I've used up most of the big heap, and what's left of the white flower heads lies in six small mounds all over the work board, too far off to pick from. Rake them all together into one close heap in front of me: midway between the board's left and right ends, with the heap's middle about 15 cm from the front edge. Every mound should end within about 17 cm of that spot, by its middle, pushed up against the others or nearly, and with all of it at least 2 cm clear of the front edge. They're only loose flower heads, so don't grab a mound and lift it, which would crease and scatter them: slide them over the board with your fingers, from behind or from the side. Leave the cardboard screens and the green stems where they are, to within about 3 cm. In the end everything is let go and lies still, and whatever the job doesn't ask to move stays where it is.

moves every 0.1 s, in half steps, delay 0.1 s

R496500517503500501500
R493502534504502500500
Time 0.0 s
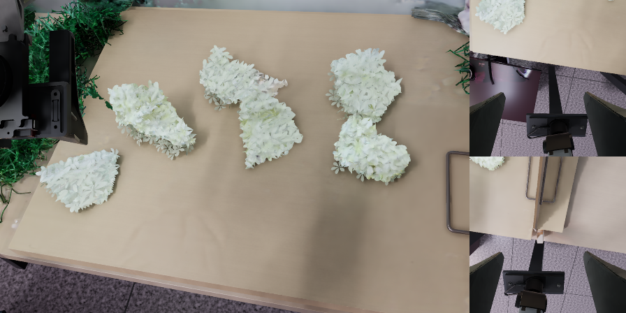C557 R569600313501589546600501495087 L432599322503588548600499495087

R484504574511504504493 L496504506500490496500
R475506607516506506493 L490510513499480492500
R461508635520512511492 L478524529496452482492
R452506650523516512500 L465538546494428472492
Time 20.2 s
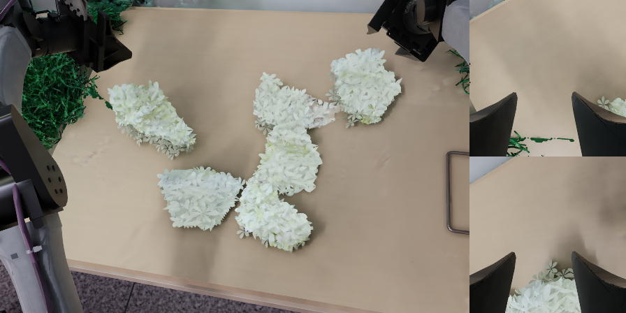C557 R543659406490570570577550460061 L423645406559551562571503430060

R489514470 L437568475482492523500
R483498457 L457584477480496515500
R479468452506498499500 L472580482482498510500
R469468444506498499500 L478568485485498506500
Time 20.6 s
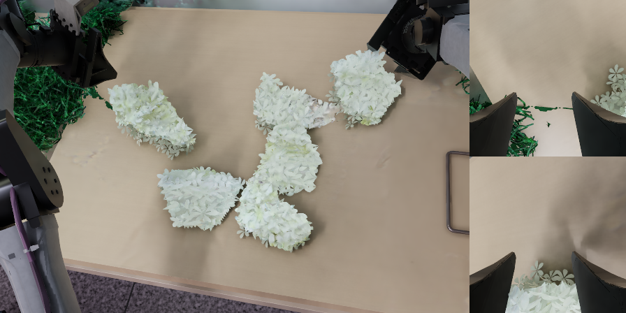C557 R543667400490572568576550459061 L415655401552564557573502431060

R457482436506498499500 L483552490489498505500
R455494426 L487546490490498502500
R455494417 L488536492494500501500
R457494412 L489526494
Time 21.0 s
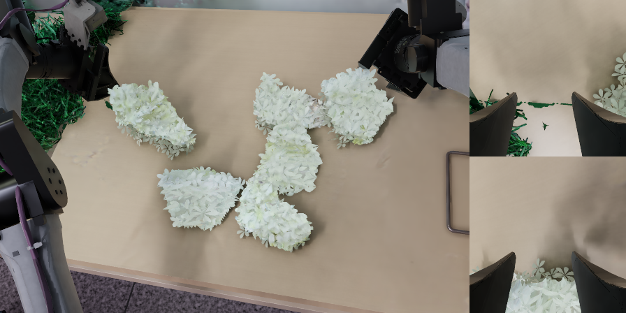C557 R536666389488570570577551462061 L415662399552567553573499431060

R458494409 L496518491
R459492411 L501512487
R460490413 L515512474
R460490413 L525490467
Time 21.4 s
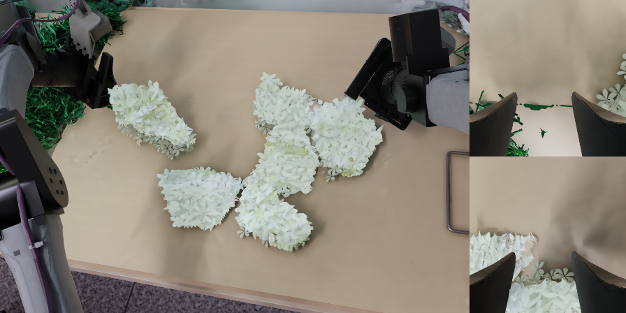C557 R529667376488571570578550462061 L415668398552568552572497431060

R461488415 L534464463
R462488414 L544450466508498503500
R466488421503506501500 L558456457505498502500
R469488428503506501500 L565472448
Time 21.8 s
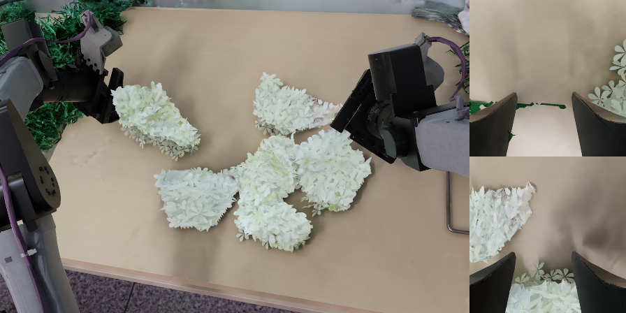C557 R522667359488572569578550462061 L421670392551568552572499431060

R477488447504506500500 L569482439
R484486459504506500500 L569482437
R496470482509506500500 L568478436
R504454498514506503500 L569474437
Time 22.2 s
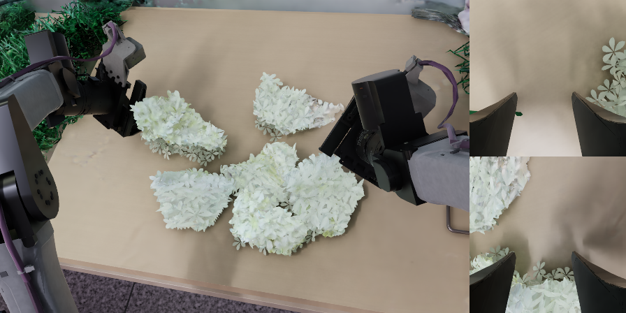C557 R518666351488572569578550462061 L432671383552568551572498430060

R516420506522508506500 L561472441
R524394505529510507500 L557472445
R544372485534514507509 L542476456
R562368467536516508509 L531478465
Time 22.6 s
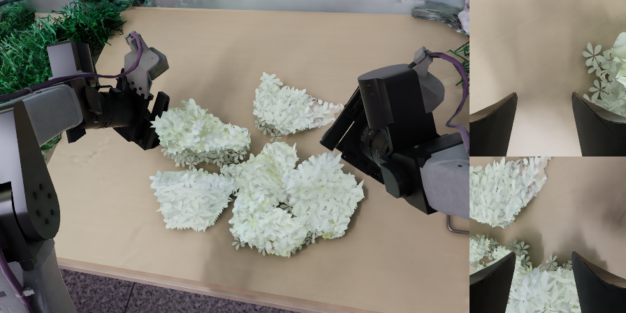C557 R519653350486563577576557467063 L442670376552568551572498430060

R573390453531520506514 L513460479507494501500
R572416445527518506509 L502440490512494502500
R556452454519516503515 L498392505523494503500
R543476464512512502510 L500352515533494505500
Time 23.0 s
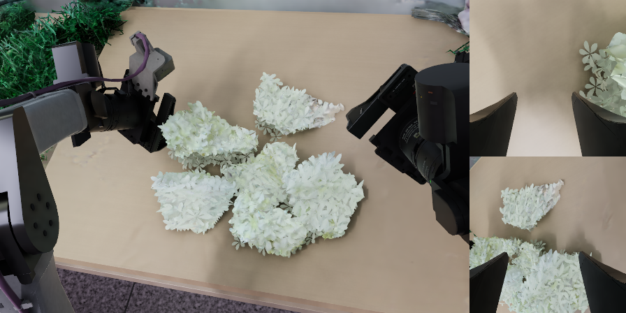C557 R529637342490549586571564471081 L443665375550567554573501431060

R527490482505508502506 L517320523540494507500
R518496492503508501500 L533304531543494508500
R514498496503506501500 L576324543534494507500
R512498497 L605352550525490507500
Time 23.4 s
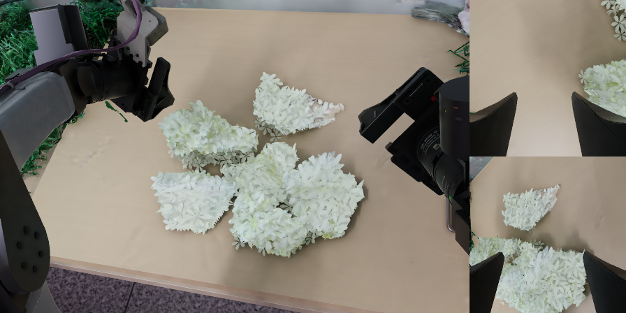C557 R531636340492548587570565471086 L448640381548557567572517433060

R512498497 L634414548509486505500
R510494498 L642466545498482505500
R508494499 L639526540487478506500
R507496501 L634568531479476507500
